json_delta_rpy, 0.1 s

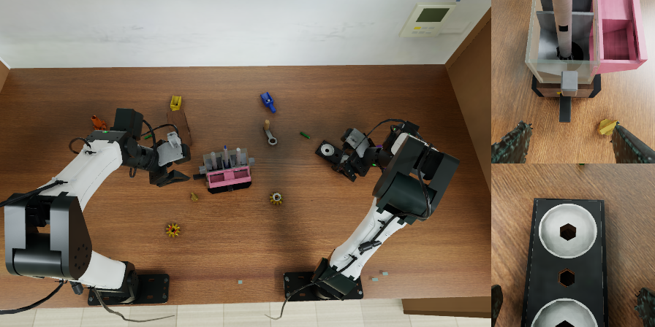R 377 -364 22, 40 51 -76, 80 -60 1, 93. L 299 115 120, 10 -68 -73, -99 -17 2, 58. Camera -46 -36 878, 43 -2 -90, -2 -100 2

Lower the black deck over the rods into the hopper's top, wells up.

{"right": {"grip": 1.00}, "left": {"position": {"x": 0.5, "y": 0.1, "z": -0.3}, "rotation": {"roll": 0.0, "pitch": -0.3, "yaw": 0.0}, "grip": 0.62}}
